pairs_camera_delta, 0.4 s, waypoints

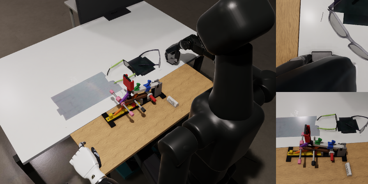R 198 -184 1587, -16 80 57, -70 -50 50, 47, tips -31 77 171, -33 142 178, -33 99 117, -52 101 114, -69 103 109. L -192 209 1017, -13 -31 94, -73 -62 -30, 28, tips -7 87 173, -7 136 185, 6 98 122, 25 101 123, 44 103 122. Camera 1054, 0 -68 -74

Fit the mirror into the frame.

R: position x=+0 y=-30 z=-24 rotation rx=+0.4 ry=-0.2 rz=+0.6 grip=-47 index index_x=+0 index_y=+0 index_z=+0 middle middle_x=+0 middle_y=+0 middle_z=+0 | L: position x=+0 y=+0 z=+0 rotation rx=+0.0 ry=+0.1 rz=+0.0 grip=+5 thumb thumb_x=+0 thumb_y=+1 thumb_z=+0
